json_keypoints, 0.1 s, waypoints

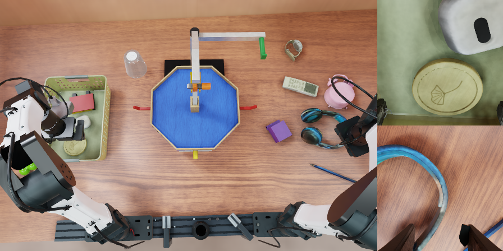R 237 -450 88, 9 -24 -97, -94 -35 -1, 45. L 283 427 53, -6 1 -100, 3 -100 -1, 93. Camera 33 31 895, 32 0 -95, -2 -100 -1
{"right": {"points": [226.1, -421.5, 204.1, 267.6, -438.6, 88.2, 207.2, -461.2, 87.9]}, "left": {"points": [290.4, 425.7, 172.8, 284.4, 370.4, 52.3, 281.4, 483.4, 53.7]}}

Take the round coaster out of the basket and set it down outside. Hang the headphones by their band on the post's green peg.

{"right": {"points": [226.3, -421.7, 204.2, 267.8, -439.1, 88.3, 207.0, -461.7, 88.1]}, "left": {"points": [283.9, 421.8, 159.4, 274.7, 364.8, 39.9, 272.4, 477.9, 39.7]}}
